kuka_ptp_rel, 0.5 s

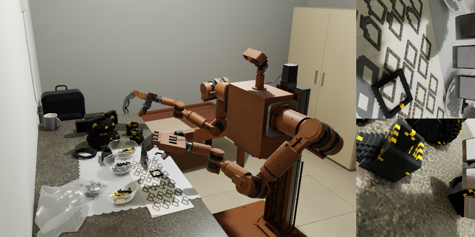R joints 83 -71 -28 -98 96 29 -52, 421 -744 138, 33 39 -86, -33 90 28, 75, tips -131 -44 139, -176 -129 132, -155 -159 128, -130 -185 116. L joints -124 -107 -12 70 -107 56 -97, 490 -155 96, 4 -23 -97, 93 36 -5, 64, tips -133 55 132, -158 128 129, -132 155 128, -106 179 116. Torso joints 437. Base. Head -9 43. Camera 1019 1281 868, -38 -86 -34, -91 41 0

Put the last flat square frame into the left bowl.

R: GRIP(74.2)
L: PTP_REL {A1 0.82, A2 -0.42, A3 1.14, A4 0.33, A5 -0.62, A6 2.43, A7 -0.04}
L: GRIP(63.3)
